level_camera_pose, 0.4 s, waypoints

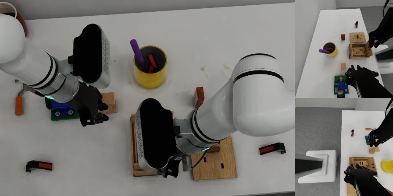R 18 687 163, -34 94 -2, -8 0 100, 18. L -92 685 261, 35 94 2, 7 0 -100, 17. Camera 795, 0 92 39, 100 0 0
R505672291466594498492500600018 L477671315535594502507500400017

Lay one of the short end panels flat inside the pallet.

R505679291467594498493499600018 L477671315535594502507500400018
